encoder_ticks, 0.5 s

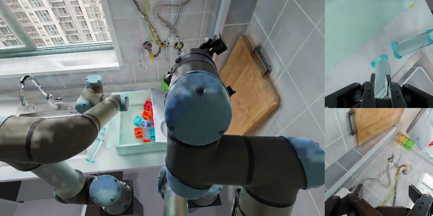R joints 82 -140 86 -96 -94 -40, 200 -124 921, 84 -18 -51, -18 79 -58, 88. L joints 80 -84 125 -117 -81 -58, 399 319 264, -21 19 -96, -70 65 29, 22. Camera -171 -22 1266, 54 -3 -84, -9 -100 -2
2984,454,3028,954,976,1596,88,2961,1096,3465,713,1122,1392,22

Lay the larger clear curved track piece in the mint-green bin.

2984,454,3028,954,976,1596,88,2962,1128,3477,667,1123,1394,22
